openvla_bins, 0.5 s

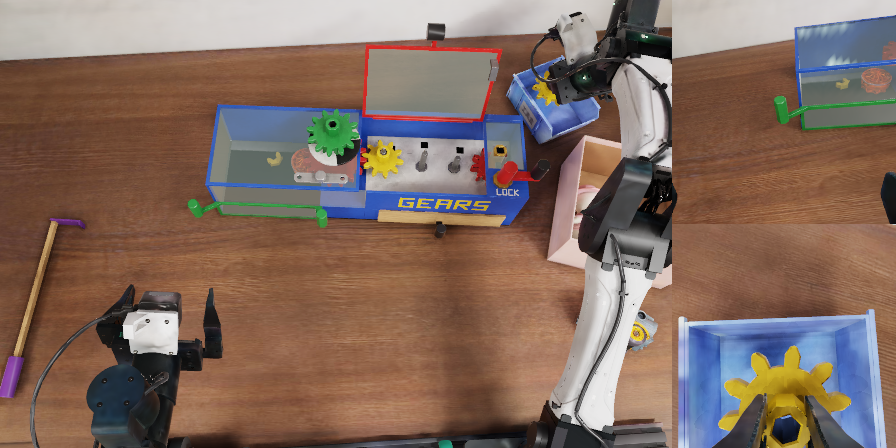R 383 -247 967, -15 -13 98, 94 -34 9, 20. L -217 95 735, -2 -78 63, 99 6 10, 99. Camera 885, -1 -37 -93

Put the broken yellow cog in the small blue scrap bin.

129 134 137 124 127 129 18 128 128 128 128 128 128 254
